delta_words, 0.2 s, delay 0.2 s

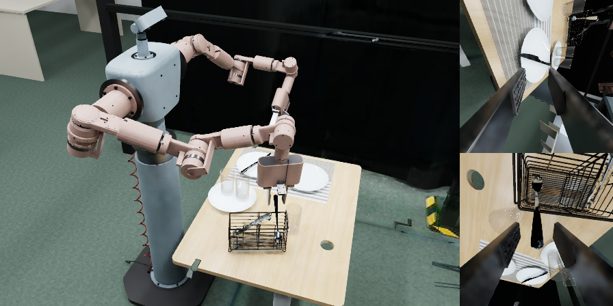R 163 953 1100, -2 100 7, -99 -1 -15, 47. L 201 1005 1676, -34 55 -76, -24 -83 -50, 30. Camera 1123, 0 56 83, 100 0 0

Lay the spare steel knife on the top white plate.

R right 1 down 4 ccw 1 close 47 L right 0 open 1
